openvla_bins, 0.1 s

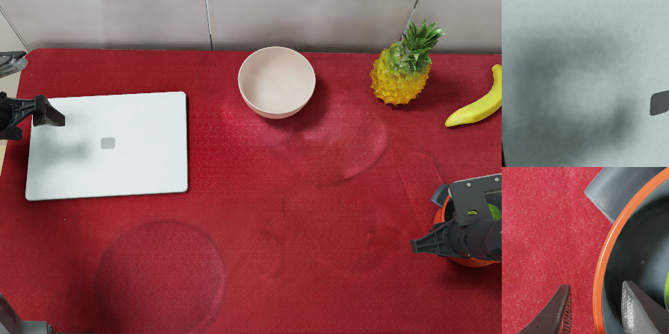R 333 114 924, -7 5 100, 98 -17 8, 28. L -392 -75 985, 43 16 89, 89 -20 -40, 100. Camera 961, 0 -37 -93

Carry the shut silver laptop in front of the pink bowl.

129 127 124 128 128 128 73 128 128 128 128 128 128 255
